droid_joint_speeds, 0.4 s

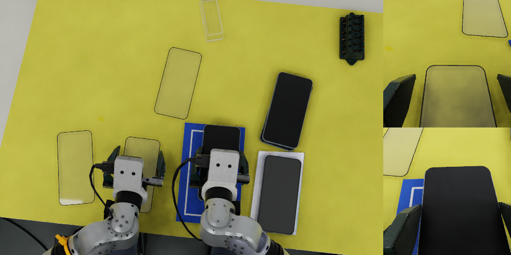R joints -20 -22 32 -35 66 44 -77, 284 -71 42, 82 -2 -57, -3 -100 -1, 73. L joints -11 34 -36 -36 -52 32 59, 276 88 29, 87 -5 -48, -6 -100 0, 79. Camera 144 -25 976, 20 1 -98, 7 -100 0

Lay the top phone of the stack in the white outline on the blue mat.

[0.15, 0.14, 0.14, 0.06, -0.33, -0.05, 0.11, 0.25, 0.00, 0.00, 0.00, 0.00, 0.00, 0.00, 0.00, 0.00]
